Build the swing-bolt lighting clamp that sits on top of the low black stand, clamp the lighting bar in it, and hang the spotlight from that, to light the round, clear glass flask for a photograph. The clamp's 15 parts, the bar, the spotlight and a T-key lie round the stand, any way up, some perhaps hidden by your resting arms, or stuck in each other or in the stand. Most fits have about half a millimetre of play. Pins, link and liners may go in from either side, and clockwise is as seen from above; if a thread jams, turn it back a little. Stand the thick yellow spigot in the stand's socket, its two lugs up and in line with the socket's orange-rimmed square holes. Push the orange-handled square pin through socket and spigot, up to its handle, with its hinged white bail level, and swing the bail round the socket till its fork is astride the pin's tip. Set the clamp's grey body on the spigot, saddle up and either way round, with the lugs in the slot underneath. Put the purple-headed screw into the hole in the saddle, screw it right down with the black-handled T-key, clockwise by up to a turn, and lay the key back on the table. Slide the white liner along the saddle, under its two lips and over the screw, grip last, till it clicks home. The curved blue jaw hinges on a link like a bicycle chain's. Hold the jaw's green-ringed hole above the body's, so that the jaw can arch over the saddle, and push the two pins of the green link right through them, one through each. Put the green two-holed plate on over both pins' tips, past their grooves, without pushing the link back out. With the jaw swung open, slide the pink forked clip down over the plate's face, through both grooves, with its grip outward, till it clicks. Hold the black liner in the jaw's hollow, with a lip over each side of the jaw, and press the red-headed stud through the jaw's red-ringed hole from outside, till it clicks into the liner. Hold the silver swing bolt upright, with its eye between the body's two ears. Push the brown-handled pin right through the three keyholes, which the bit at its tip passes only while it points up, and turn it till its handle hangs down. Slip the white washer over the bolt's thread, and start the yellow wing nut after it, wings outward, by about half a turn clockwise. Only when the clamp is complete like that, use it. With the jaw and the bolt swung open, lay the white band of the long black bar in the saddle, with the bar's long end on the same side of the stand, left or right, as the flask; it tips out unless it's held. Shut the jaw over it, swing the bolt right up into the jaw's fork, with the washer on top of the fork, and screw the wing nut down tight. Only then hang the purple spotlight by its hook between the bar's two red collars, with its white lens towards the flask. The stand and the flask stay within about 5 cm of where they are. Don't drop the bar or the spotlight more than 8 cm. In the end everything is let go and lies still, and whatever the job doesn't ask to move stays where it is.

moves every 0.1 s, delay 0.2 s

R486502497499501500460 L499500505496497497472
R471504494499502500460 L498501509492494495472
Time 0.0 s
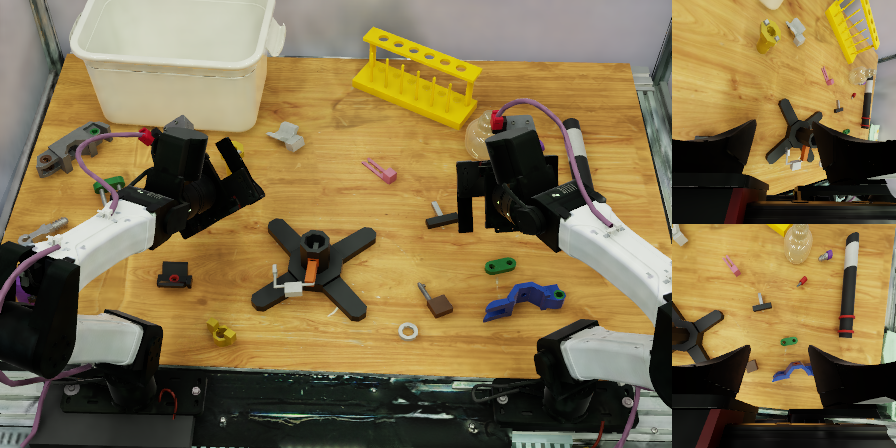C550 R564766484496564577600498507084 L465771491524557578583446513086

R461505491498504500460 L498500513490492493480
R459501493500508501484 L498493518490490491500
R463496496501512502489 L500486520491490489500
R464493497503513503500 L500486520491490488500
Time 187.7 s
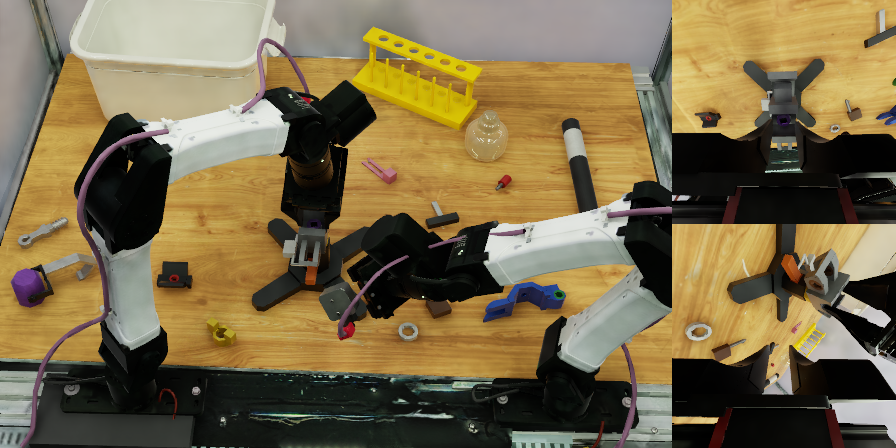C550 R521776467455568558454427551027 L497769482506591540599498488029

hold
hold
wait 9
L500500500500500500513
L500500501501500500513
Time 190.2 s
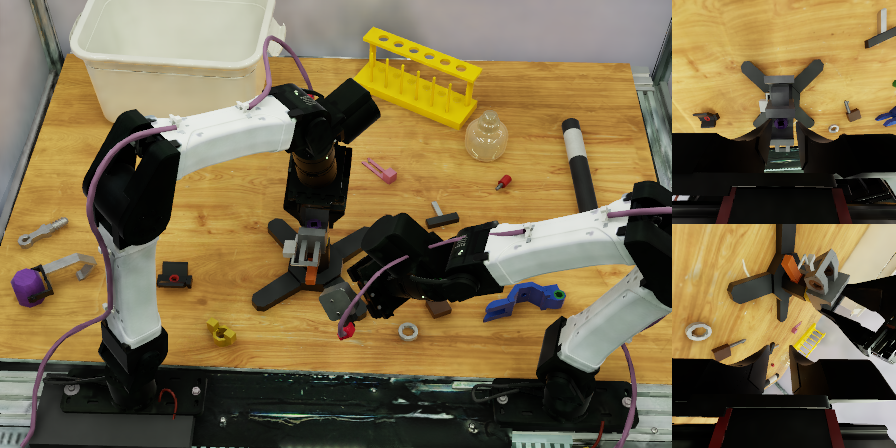C550 R521776467455568558454427551027 L498770483505594535599499490037

L496497497486502502500
L495498496486503502500
L495498495485503502500
L495498495485503502500
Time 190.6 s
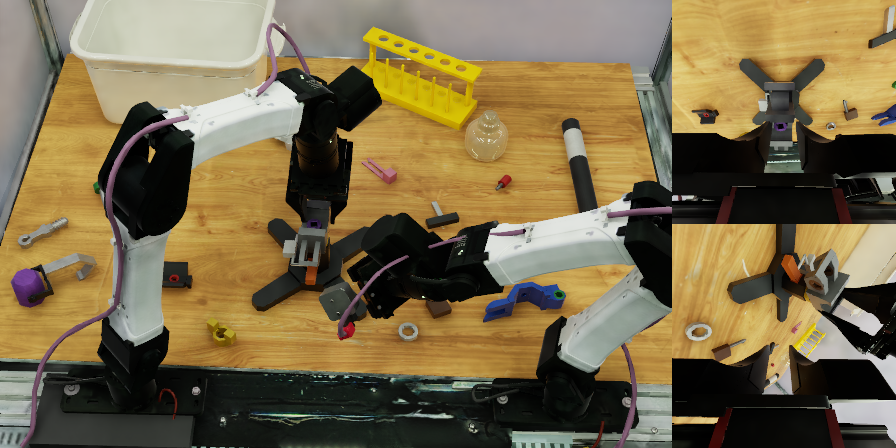C550 R521776467455568558454427551027 L498769484504596527600498491037

L495498495488503501500
L495498495492503501500
L495497494494503501500
L496496496496503500500
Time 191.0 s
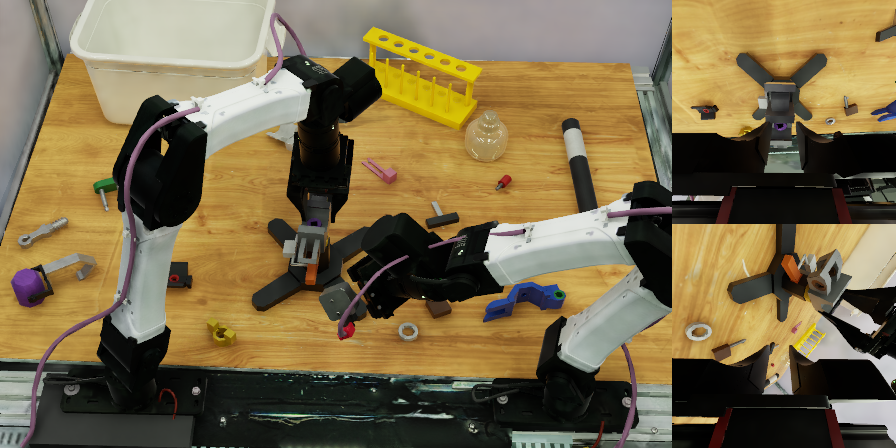C550 R521776467455568558454427551027 L498770484503598517600499491037

L497496497497502500500
L497497498497502500500
L497498498
hold
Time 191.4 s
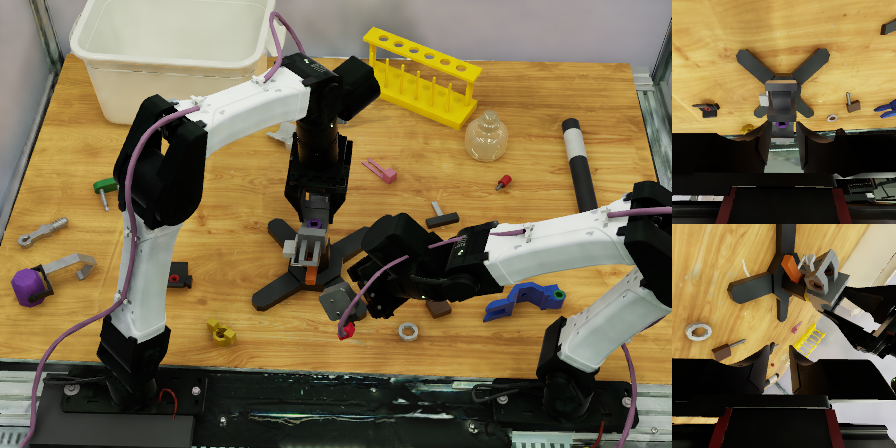C550 R521776467455568558454427551027 L497769484503599515599499489037

hold
hold
hold
hold
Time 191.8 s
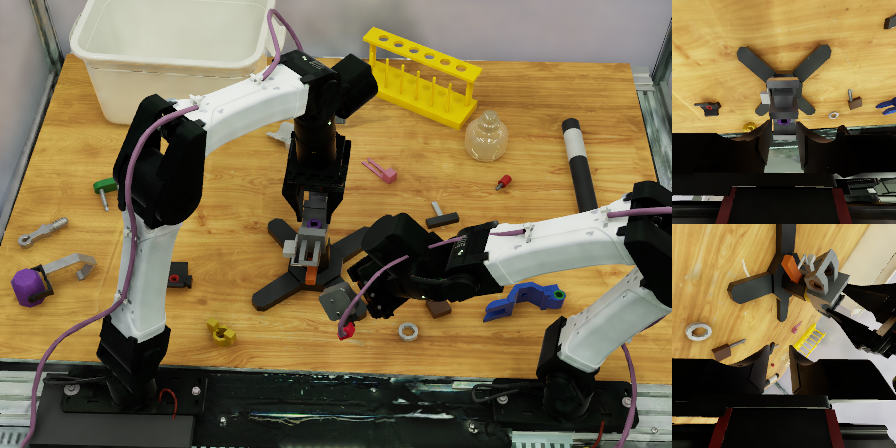C550 R521776467455568558454427551027 L497768483503599513599499488037

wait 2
L501501501501499500463
L501501501501499500463
L501501501501499500475
hold
